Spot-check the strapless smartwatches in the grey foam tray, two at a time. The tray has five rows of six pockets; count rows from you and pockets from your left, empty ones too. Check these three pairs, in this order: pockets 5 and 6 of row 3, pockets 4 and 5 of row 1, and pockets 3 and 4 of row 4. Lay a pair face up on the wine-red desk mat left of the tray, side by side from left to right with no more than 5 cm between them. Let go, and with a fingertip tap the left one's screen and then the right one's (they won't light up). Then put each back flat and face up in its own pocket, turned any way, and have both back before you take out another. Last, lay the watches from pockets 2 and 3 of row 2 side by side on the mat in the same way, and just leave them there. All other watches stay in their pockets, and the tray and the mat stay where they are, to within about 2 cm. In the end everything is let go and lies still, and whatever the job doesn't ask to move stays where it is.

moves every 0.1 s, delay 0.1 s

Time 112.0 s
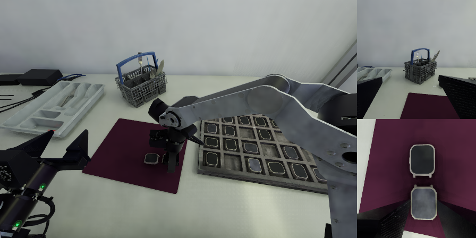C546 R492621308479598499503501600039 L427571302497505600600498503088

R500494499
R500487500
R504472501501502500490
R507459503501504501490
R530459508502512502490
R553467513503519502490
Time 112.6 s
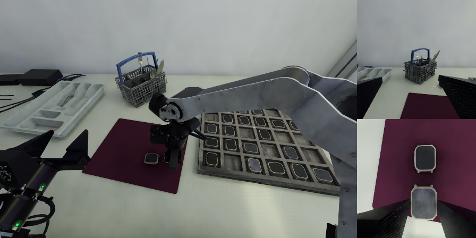C546 R496612308480598498506503600039 L427571302497505600600498503088

R574483512501524500490
R580494510500526500490
R580499509501528500490
R580499509501530500490
R579498508501531499490
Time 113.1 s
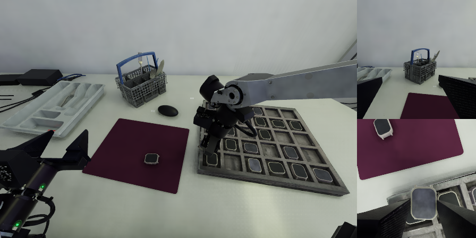C546 R529606313481598507545503589039 L427571302497505600600498503088

R579498509501533499490
R579498509501533500490
R579499510501533500490
R579499510501533499490
R578499510501533499490
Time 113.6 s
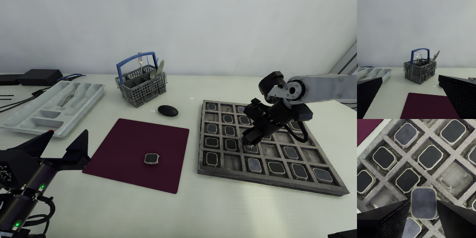C546 R566606318488598516585502553039 L427571302497505600600498503088

R578499510501532500490
R579499512501530499490
R578500513500528499490
R578500513500526500490
R569503511500521500490
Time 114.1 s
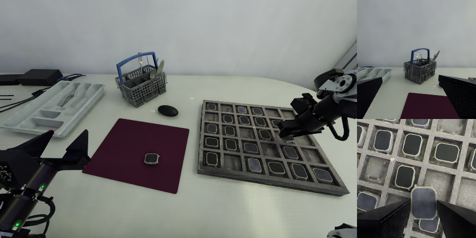C546 R602606323497598521600502506039 L427571302497505600600498503088

R559506509500516499490
R536510506500509500490
R521512504500505500490
R509507502
R503502502
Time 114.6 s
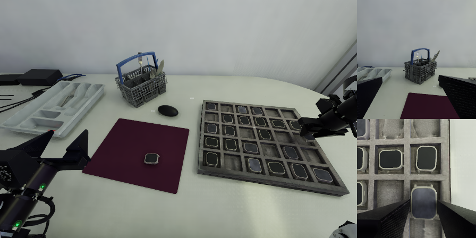C546 R621610325501598519599502487039 L427571302497505600600498503088

R501498502
R501498502
R501498502
R501498502
R501498501
R501498501
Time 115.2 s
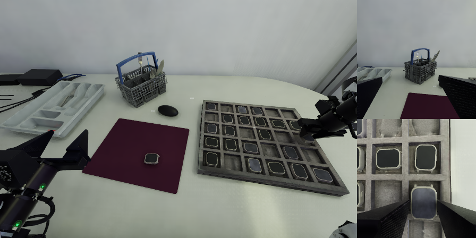C546 R622611325501598519599502487039 L427571302497505600600498503088

R501498501
hold
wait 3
R500504500
R500509499500501500490
R500513498
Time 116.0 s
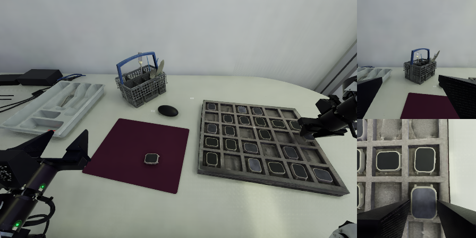C546 R622610326502598521599501486039 L427571302497505600600498503088

R498515496
R498515496
R498516496
R498514497
R498512496
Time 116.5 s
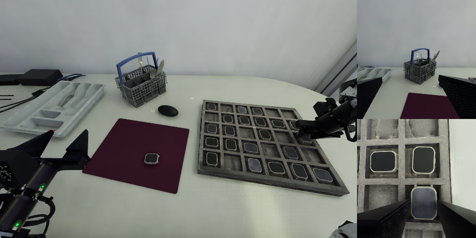C546 R623614327502598522599501486039 L427571302497505600600498503088

R498508496
R498505497
R498504497
R498504497
R498504498
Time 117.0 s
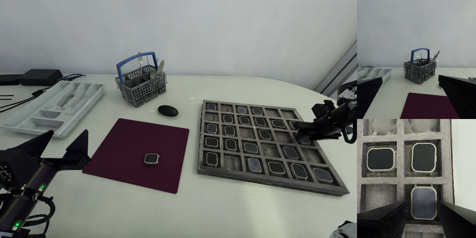C546 R623616326502598521599501486039 L427571302497505600600498503088

R499503499
hold
hold
hold
R500499500500501500514
R500499500500501500507
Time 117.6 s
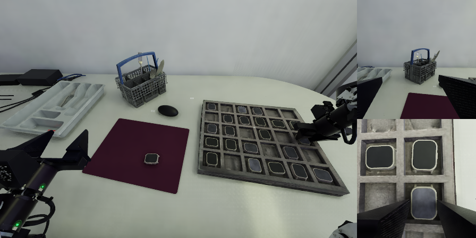C546 R622617326502598521599501485040 L427571302497505600600498503088

R500493500
R500487500
R488478499500497500500
R478470500501495499500
R454475498502488499507
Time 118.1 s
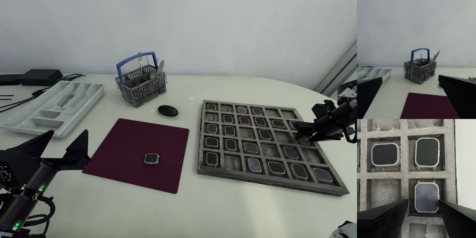C546 R620613325500598519599502487046 L427571302497505600600498503088

R436485494502483499507
R423495489500479500500
R422498488499477500500
R424498489500476500500
R424498490501474500500
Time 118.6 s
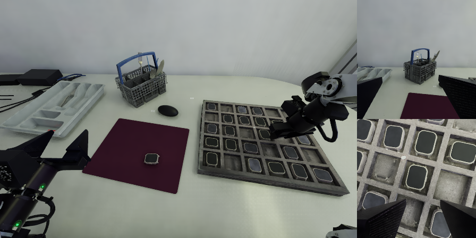C546 R589608322494598519598502518052 L427571302497505600600498503088

R424498490501473499500
R424498490501472499500
R423498490500471500500
R424499490500471500500
R424498492501471500500
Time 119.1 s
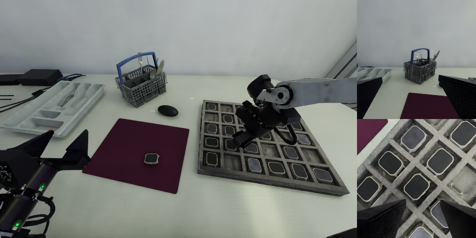C546 R553608317486598516581502559052 L427571302497505600600498503088

R423499492500470500500
R423499492500471500500
R422499492500472500500
R422499491500473500500
R421499492500474500500
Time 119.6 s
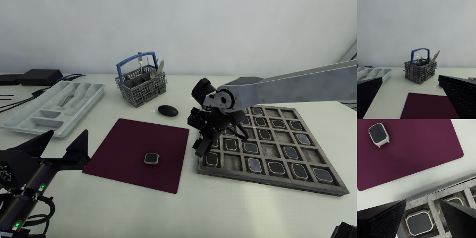C546 R517608313481598508544501590052 L427571302497505600600498503088

R421500492500476501500
R420501492500478501500
R431506493500483501500
R441510494500486501500
R464513496499491500500
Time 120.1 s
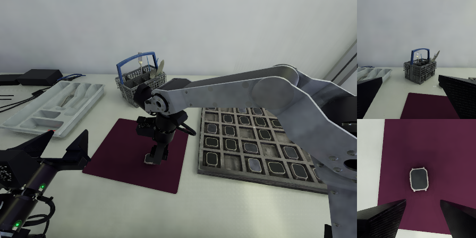C546 R483609309479598501510501599052 L427571302497505600600498503088

R480514499499495500500
R493508499
R497502500
R498498500
R497497500
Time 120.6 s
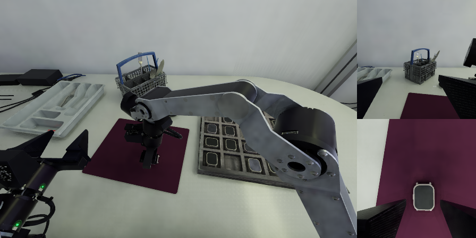C546 R477614308480598499504502600052 L427571302497505600600498503088

R497497500
R498497500
R499498499
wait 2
R501507500
R502514501
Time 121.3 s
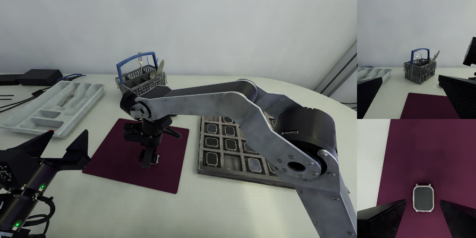C546 R476613309479598499504502600052 L427571302497505600600498503088

R502517500
R504520499
R503517499
R503514500
R502509500
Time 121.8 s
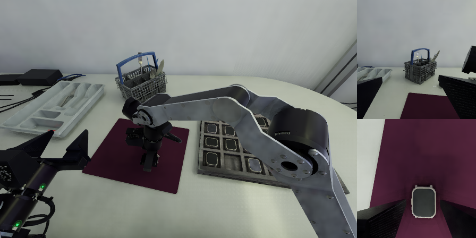C546 R476619308479598499503501600052 L427571302497505600600498503088

R503506500
R502503501500500500476
R502501501500500500476
R501501501500500500486
R502501501500500499490
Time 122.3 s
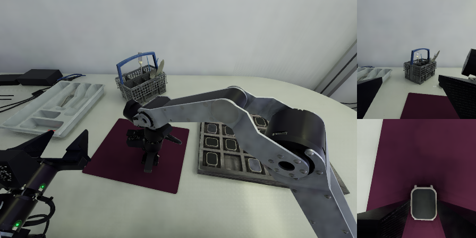C546 R476620308479598499503501600039 L427571302497505600600498503088

R502501501500500499490
R502501501500501500491
R502501501
R502501501
R502501501
R502501501
R502501501
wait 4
R500494500
R500487500
R504472502500502500490
R506459503501504500490
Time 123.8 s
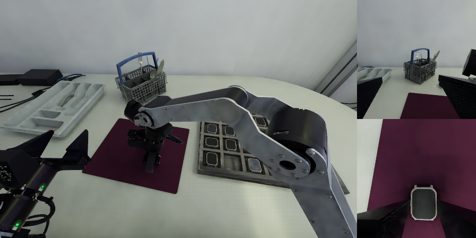C546 R478620308481598498503503600039 L427571302497505600600498503088

R527457509502511502490
R548463512503516503490
R570480513501522501490
R577492511500526500490
R577497509500528500490
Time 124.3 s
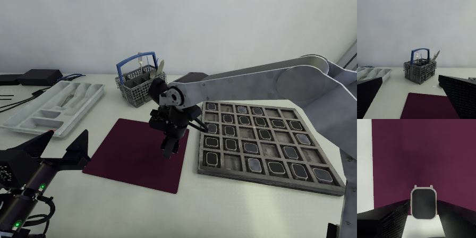C546 R498606313480598504529502596039 L427571302497505600600498503088

R576497509501529500490
R576497510501530501490
R575497510501531501490
R576497511501532500490
R575497511501532500490
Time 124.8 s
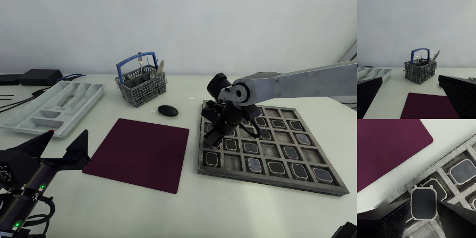C546 R535606317485598513573502569039 L427571302497505600600498503088

R574497512502531500490
R574497513502531500490
R575497513501530500490
R576497514501529500490
R575498514501527500490
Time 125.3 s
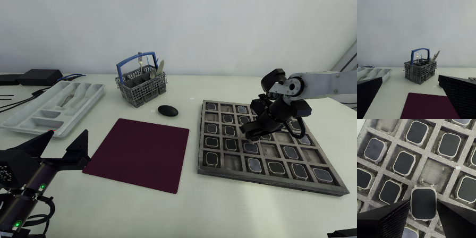C546 R571606322494598519597501523039 L427571302497505600600498503088

R574498516502526500490
R564502515501520500490
R555504513501515500490
R534508510501508501490
R518510508501504501490
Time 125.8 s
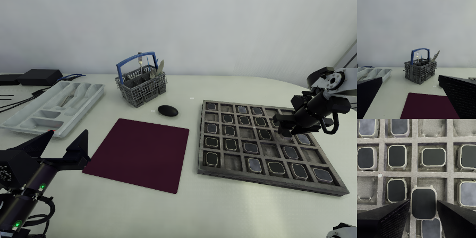C546 R602608327502598519599500487039 L427571302497505600600498503088

R505505507
R500500506
R499497506
R499497506
R499497506
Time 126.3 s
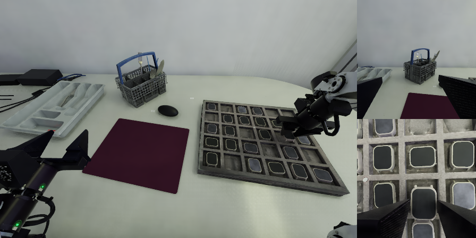C546 R605611327502598518599501484039 L427571302497505600600498503088

R499496506
R499497504
R499498502
hold
hold
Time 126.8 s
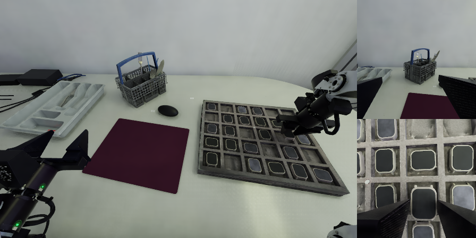C546 R605610328502598520599501484039 L427571302497505600600498503088

R499504500
R498508500
R497512499500499500490
R496515497
R497515495
R498514496
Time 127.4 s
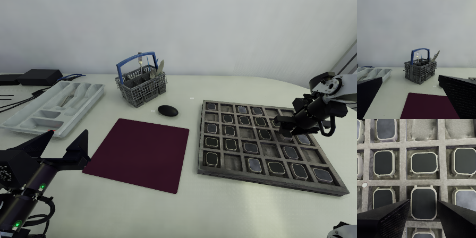C546 R605613330502597522599501485039 L427571302497505600600498503088

R498512496
R498510496
R498507497
R498505497
R498503497
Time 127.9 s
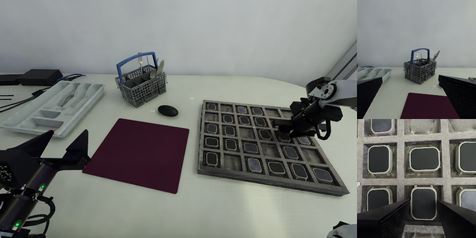C546 R605616330502598522599501485039 L427571302497505600600498503088

R498502497
R498502498
R498502498
R499502497
R499502498
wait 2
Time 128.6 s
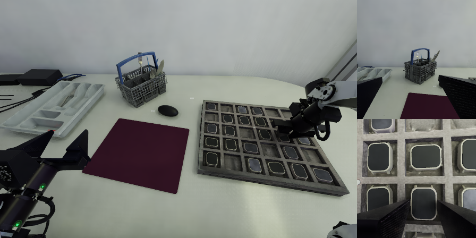C546 R605616329502598521599501485039 L427571302497505600600498503088

hold
R500500500500500500514
R500499500500500500507
R500493500
R500487500
R495479492500490500500
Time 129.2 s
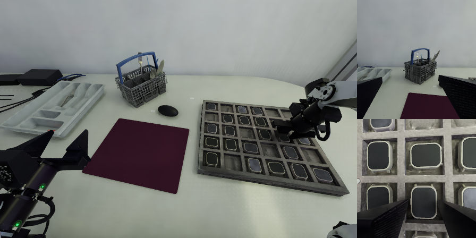C546 R604616328502598520599501485046 L427571302497505600600498503088

R490471487502480500500
R486476480502471500500
R484486474501466500500
R484495471500464500500
R485498471500463500500
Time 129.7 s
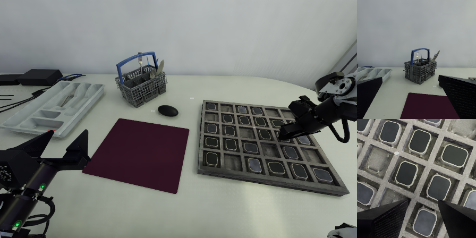C546 R598608321492598520594501533046 L427571302497505600600498503088

R485498473500464500500
R486498474500464500500
R485499474500463500500
R484499474499463500500
R482500472499464500500
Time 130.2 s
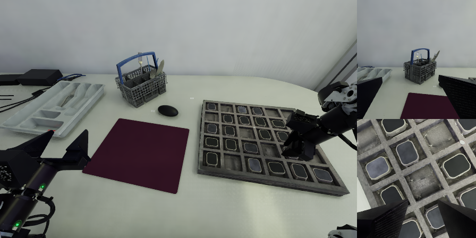C546 R591608309482598510551501586046 L427571302497505600600498503088

R480501471500464501500
R484502476500474501500
R488504482499484500500
R494502491500492500500
R498501496
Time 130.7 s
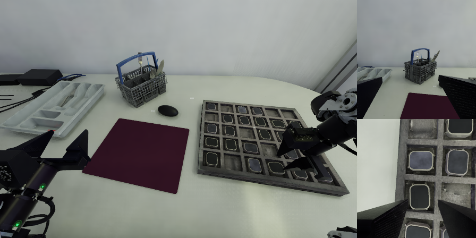C546 R584609299478598500507502600046 L427571302497505600600498503088

hold
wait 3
R500506498
R499514497
R499518496
R499517496
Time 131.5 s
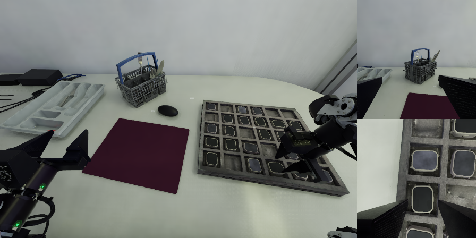C546 R584612298479598501506501600046 L427571302497505600600498503088

R499514497
R499512498
R500508499
R499505499
R500501500499500500483
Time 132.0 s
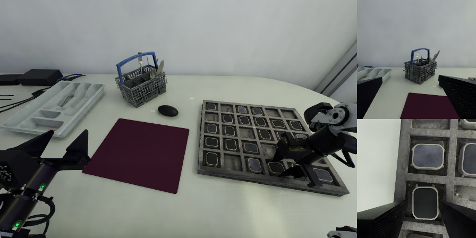C546 R583617297478598500506501600046 L427571302497505600600498503088

R500499501499499499483
R500499501500500499490
R500500500500500500491
R500500500500500500491
hold
R500495502
R499491502
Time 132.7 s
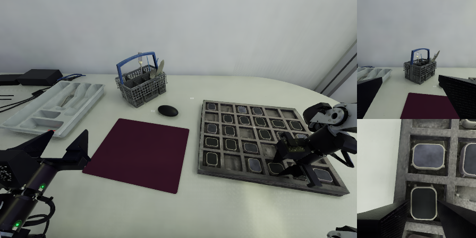C546 R583617297479598500505501600039 L427571302497505600600498503088

R499487502
R500483503
R491478504
R482473506
R460479508
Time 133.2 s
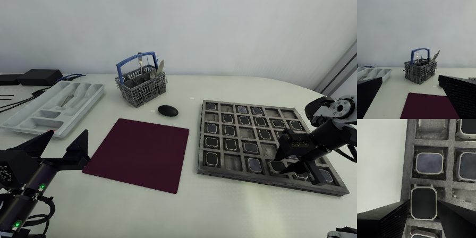C546 R581611297478598498506504600039 L427571302497505600600498503088

R443488510
R431495509501496500490
R429497510502496500490
R428498511502496500490
R426500509501496500490
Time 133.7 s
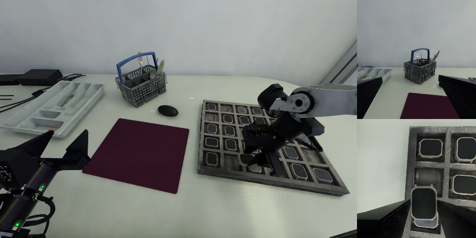C546 R553606300479598499507503600039 L427571302497505600600498503088

R426500510501496500490
R426500510501497500490
R426500511
R425500511
R424500511
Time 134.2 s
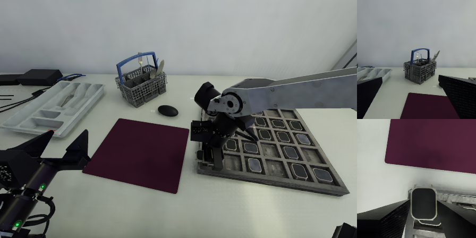C546 R518606304479598499505502600039 L427571302497505600600498503088

R424500510
R426506509501497500490
R428511510
R444522508
R459529506
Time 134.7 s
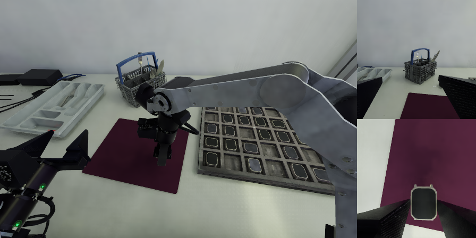C546 R484608308478598500502501600039 L427571302497505600600498503088

R479529504
R490526503
R497519502
R498514501
R500509500
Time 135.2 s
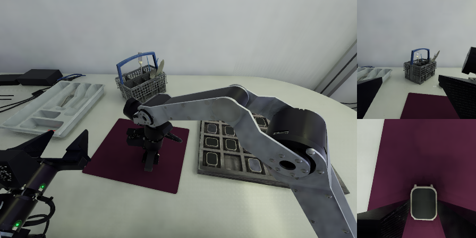C546 R476619309479598499502501600039 L427571302497505600600498503088

R500507500
R500505500
R500503500
hold
hold
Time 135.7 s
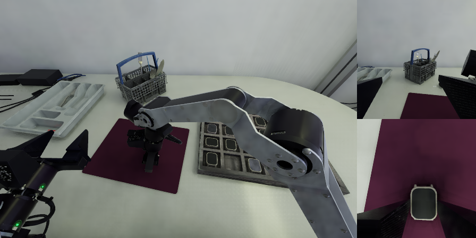C546 R476621309479598499502501600039 L427571302497505600600498503088

hold
R500500500500501500514
R500500500500501500507
R500494500
R500489500
R506475500500503500500
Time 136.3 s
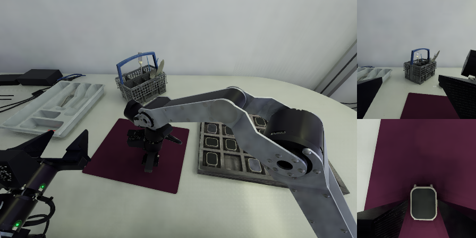C546 R476621309479598499503501600046 L427571302497505600600498503088

R511462500500505500500
R533461499501512501500
R554470497501519501500
R573485494500524500500
R577495491500526500500
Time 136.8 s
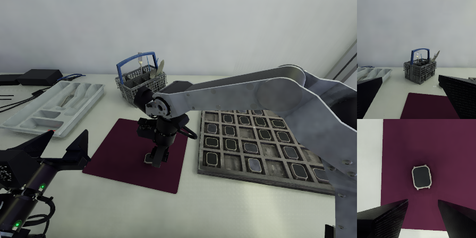C546 R490608307479598504522501597045 L427571302497505600600498503088

R578500489499528499500
R578500489499529499500
R577499490500531500500
R576498490500532500500
R576498490500532500500
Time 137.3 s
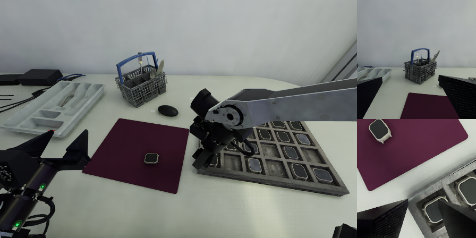C546 R525608303484598512567501574045 L427571302497505600600498503088

R575498491501533500500
R575499491501533500500
R574499490501532500500
R574499490500531500500
R574499489500531500500
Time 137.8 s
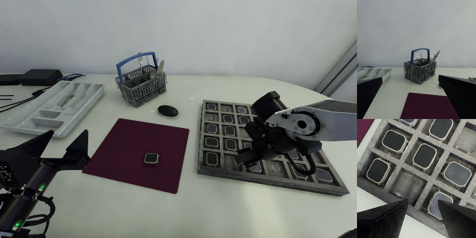C546 R560608299493598520596501529045 L427571302497505600600498503088

R572500489500529501500
R570500489500526501500
R561501491500521501500
R551502492500517501500
R533503495500511501500
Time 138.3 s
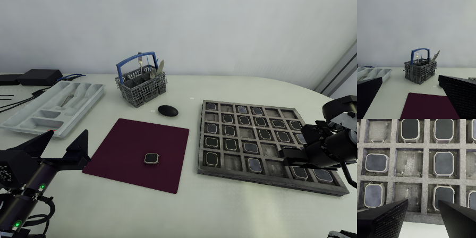C546 R592608295502598521599500488045 L427571302497505600600498503088

R521504498500507501500
R509502501
R504500502
R501498502
R501498502
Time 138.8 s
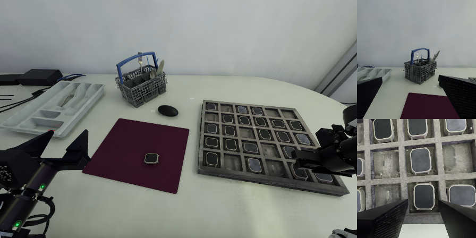C546 R599610293504598520598501479045 L427571302497505600600498503088

R501498502
R500498502
hold
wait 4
R500507500500499500500
R500514500
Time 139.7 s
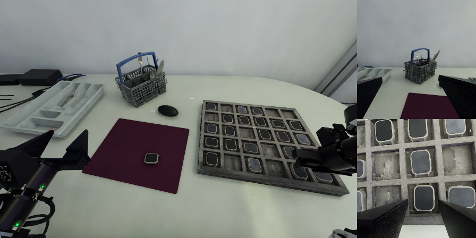C546 R599609294503598521598501479045 L427571302497505600600498503088

R499519499
R498521495498499501500
R498517496
R498513496
R498509497
